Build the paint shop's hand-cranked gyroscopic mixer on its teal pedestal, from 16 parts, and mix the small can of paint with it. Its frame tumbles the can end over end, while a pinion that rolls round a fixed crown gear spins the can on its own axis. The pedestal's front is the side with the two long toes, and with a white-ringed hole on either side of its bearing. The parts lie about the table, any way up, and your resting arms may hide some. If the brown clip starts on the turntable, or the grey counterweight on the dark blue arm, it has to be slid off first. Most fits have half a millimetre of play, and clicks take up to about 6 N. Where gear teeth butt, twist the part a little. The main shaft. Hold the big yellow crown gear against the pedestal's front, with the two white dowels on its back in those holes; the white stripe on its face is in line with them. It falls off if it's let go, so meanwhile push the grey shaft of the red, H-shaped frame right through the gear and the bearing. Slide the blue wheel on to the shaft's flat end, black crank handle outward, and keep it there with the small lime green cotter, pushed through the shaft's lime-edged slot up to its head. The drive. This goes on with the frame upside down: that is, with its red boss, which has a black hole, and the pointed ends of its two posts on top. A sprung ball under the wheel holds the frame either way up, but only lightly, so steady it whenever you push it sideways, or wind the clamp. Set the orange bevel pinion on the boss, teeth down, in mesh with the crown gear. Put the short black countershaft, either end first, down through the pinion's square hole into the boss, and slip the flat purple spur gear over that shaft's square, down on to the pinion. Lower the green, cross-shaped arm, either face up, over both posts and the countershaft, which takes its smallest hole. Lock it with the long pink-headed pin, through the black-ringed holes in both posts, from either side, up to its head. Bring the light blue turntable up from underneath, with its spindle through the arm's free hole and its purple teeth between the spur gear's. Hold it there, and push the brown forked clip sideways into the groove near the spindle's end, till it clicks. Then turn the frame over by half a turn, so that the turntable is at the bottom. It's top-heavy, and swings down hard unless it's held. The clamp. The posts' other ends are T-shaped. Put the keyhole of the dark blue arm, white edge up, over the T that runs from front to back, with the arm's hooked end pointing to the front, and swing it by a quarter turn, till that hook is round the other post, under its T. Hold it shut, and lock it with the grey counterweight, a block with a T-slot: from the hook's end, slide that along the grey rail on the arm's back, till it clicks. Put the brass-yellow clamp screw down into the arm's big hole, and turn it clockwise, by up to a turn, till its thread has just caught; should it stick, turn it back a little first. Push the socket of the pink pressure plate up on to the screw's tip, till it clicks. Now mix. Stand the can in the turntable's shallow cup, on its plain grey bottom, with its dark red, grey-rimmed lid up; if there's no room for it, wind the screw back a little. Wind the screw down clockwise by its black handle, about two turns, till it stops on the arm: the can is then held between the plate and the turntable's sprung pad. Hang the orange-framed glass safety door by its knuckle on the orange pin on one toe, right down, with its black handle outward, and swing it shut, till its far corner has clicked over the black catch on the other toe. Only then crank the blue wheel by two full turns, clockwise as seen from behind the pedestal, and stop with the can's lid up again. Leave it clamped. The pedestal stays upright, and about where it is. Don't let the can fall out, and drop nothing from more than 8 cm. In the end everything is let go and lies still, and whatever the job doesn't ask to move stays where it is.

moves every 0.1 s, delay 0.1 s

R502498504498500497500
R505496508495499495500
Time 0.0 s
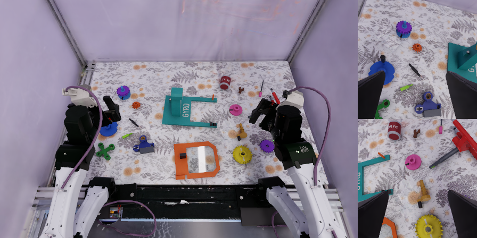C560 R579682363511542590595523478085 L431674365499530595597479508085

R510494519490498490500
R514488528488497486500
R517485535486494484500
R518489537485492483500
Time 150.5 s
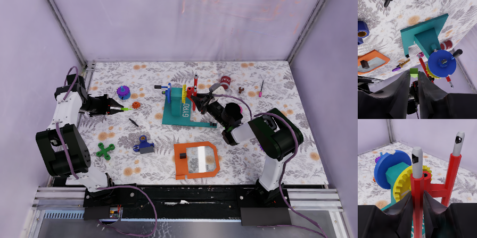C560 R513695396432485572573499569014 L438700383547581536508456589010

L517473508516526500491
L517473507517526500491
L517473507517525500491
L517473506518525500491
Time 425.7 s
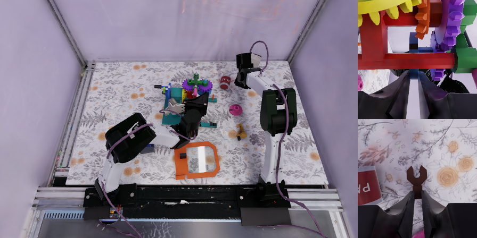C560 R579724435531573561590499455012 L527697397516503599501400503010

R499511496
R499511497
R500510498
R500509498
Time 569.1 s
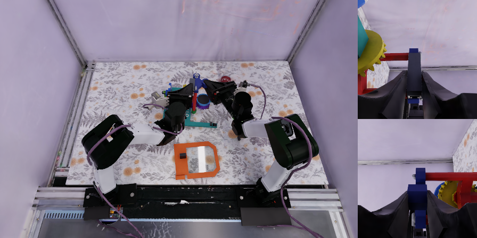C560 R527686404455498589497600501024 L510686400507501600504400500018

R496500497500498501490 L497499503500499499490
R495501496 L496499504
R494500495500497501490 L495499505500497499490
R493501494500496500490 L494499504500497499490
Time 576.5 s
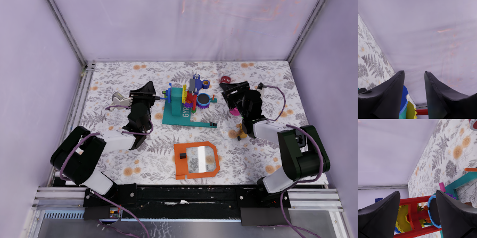C560 R548699407481525595535592483052 L465686402481496598533406503028

R489505497493499481500 L473520531495491513500
R486506494492497480500 L474512531497491511500
R488506493492497481500 L477506528499493510500
R488505490492496478500 L482502524500495508500
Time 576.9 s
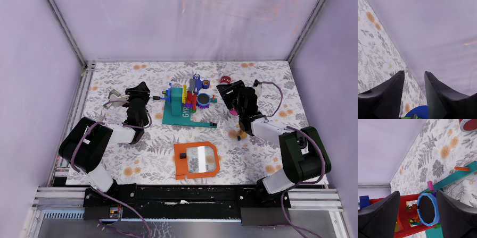C560 R544700405483533593550584479052 L455697411470502595544411516028

R488505487491496476500 L486499519501496507500
R488504483491495474500 L494493514502498504500
R489504481491494472500 L499490510503500502500
R489504477491491472500 L503488507504501501500
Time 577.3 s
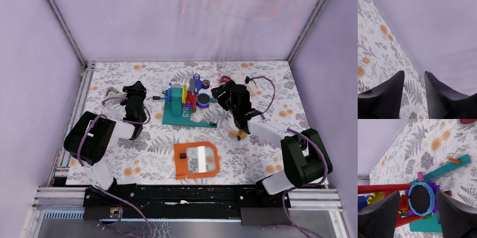C560 R539701401485542590568570479052 L450700414466503594548415520028

R488504474490489472500 L503488507504501500500
R486503471490487474500 L503488507504501500500
R485501469491486474500 L503489506503501500500
R487501467491485475500 L503490506503501500500
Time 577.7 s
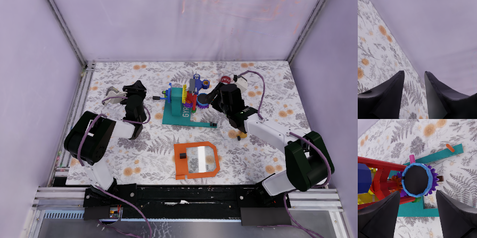C560 R534701395485550585583553484052 L450699414466502594548414519028

R489500466492484475500 L502494503
R492499466492484475500 L501497502
R494497466493483475500
R496497466493483475500
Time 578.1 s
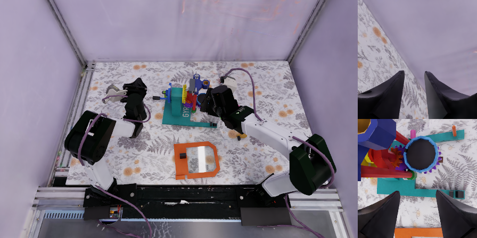C560 R528701385481559578595531499052 L451696415467499594548414516028

R498498465493483475500
R501498465494483474500
R503497465494483474500
R504494461493483475500
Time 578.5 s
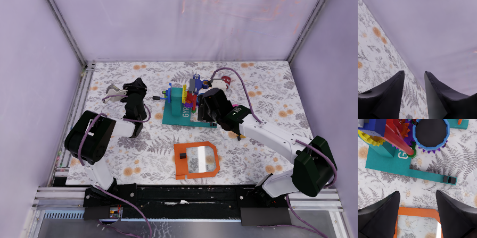C560 R525701375480567572598511517052 L451696415467499594548414516028

R505491458493483475500
R508491452492483476500
R511492449491484476500
R514495460493489480500
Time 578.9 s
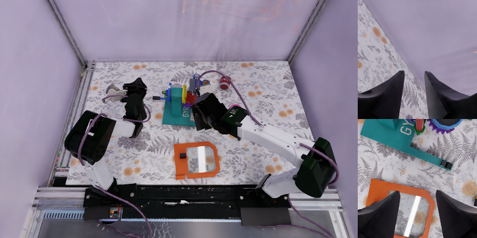C560 R522699365480573566594496533052 L451696415467499594548414516028

R518498460493490480500
R521501458493490479500
R519500463494491482500
R518497460493489483500
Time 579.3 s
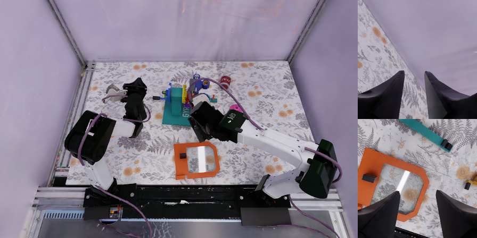C560 R524699353484580558587484546052 L451696416467499594548414516028

R518496459492488483500
R516495465493490486500
R509495461492488487500
R503495459490486488500
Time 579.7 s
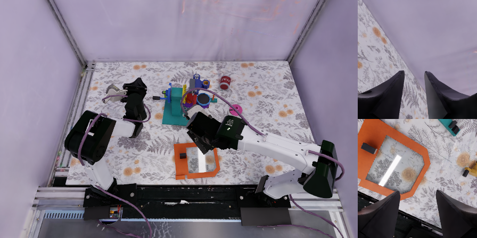C560 R525699343487584552578477558052 L451696416467499594548414516028

R501495465491488490500
R498492466493487487500
R500492468495486482500
R494487471500484479500
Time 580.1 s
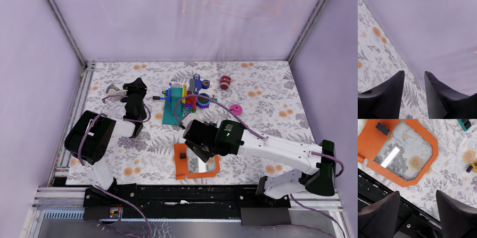C560 R522696332485588545566475570052 L451696416467499594548414516028

R493483477505483478500
R489479493512485480500
R485477505518487482500
R492483510515491486500
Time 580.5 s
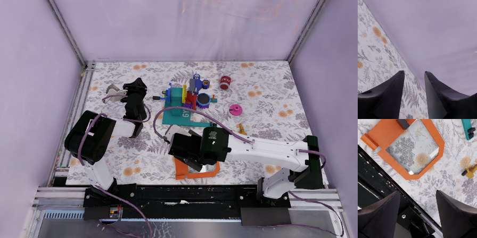C560 R513691326486586548549463579052 L451696415467500594549414517028

R488481511518491487500
R484479511519490488500
R485480508517492490500
R481480506518491490500
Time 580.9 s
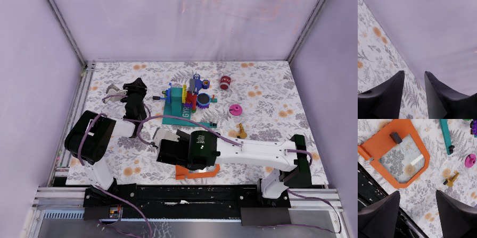C560 R507687328485580558539451578052 L451696415467500594549414517028

R482480506519492490500
R481479506518493491500
R483481503517493491500
R487484503515495491500
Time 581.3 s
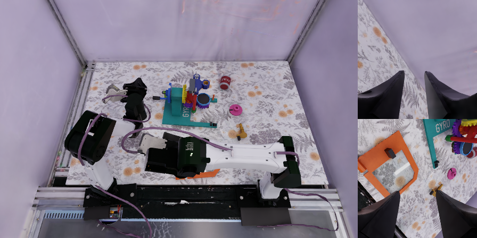C560 R497681328481571568529438573052 L451696415467500594549414517028

R489485502514495491500
R491487501512496492500
R495490501511497492500
R497491502509498493500
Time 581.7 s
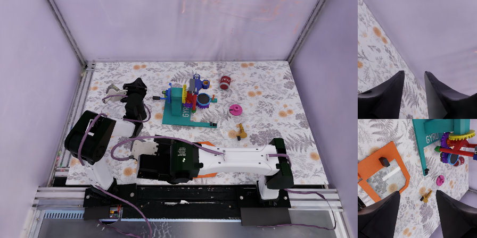C560 R492678328479565573523431569052 L451696415467500594549414517028

R499493502508499493500
R499494501507499493500
R498494500506498493500
R497495498506497493500
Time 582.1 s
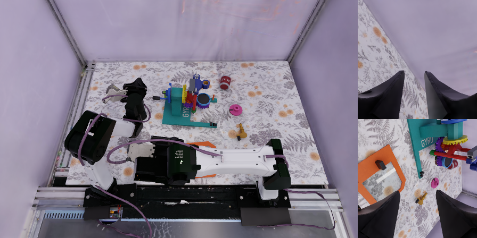C560 R490677328478563574521429567052 L451696415467500594549414517028

R498495499506498493500
R500496500506499494500
R501497501505500494500
R503498501504500495500
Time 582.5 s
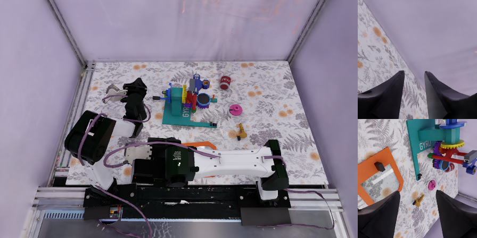C560 R489676327477562575518427566052 L451696415467500594548414517028

R503498501504501495500
R504499501504501495500
R504499501504501496500
R504499500503501496500
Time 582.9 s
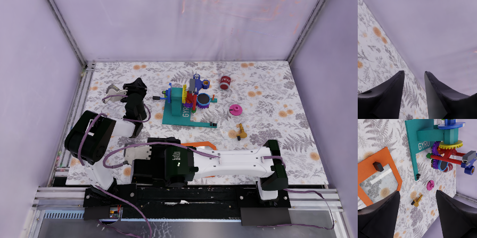C560 R489676327477561576517426565052 L451696415467500594548414517028

R504499500502501497500
R503499501
R502500501
hold
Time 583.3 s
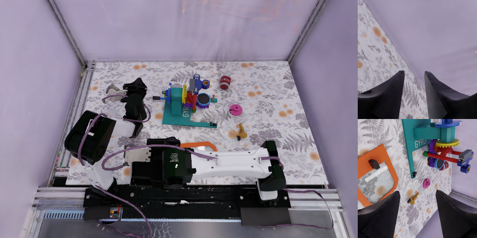C560 R490675327480560577514424563052 L451696415467500594548414517028

hold
hold
hold
R501507505500500500509
